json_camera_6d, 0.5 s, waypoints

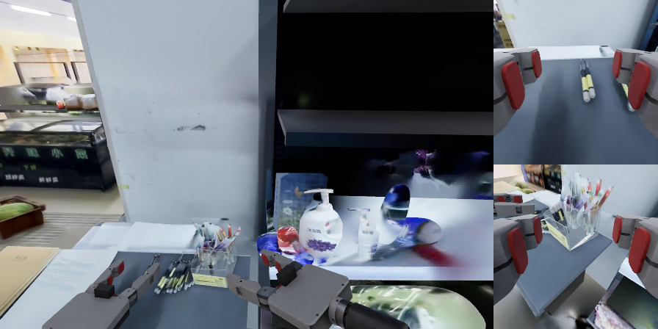R 5 287 649, -61 5 79, 75 -26 60, 106. L -353 333 764, 11 -19 98, 99 9 -10, 106. Base. Camera 673, 0 -91 -41
{"right": {"position": [0.005, 0.287, 0.649], "rotation": [-0.239, -0.964, -0.119, 0.755, -0.261, 0.602], "gripper": 0.106}, "left": {"position": [-0.353, 0.333, 0.764], "rotation": [0.072, -0.978, -0.195, 0.991, 0.092, -0.097], "gripper": 0.106}, "base": [0.000, 0.000, 0.000]}

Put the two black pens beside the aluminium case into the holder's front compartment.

{"right": {"position": [0.005, 0.286, 0.648], "rotation": [-0.239, -0.964, -0.119, 0.755, -0.261, 0.602], "gripper": 0.106}, "left": {"position": [-0.346, 0.336, 0.763], "rotation": [0.057, -0.979, -0.195, 0.991, 0.079, -0.106], "gripper": 0.065}, "base": [0.000, 0.000, 0.000]}
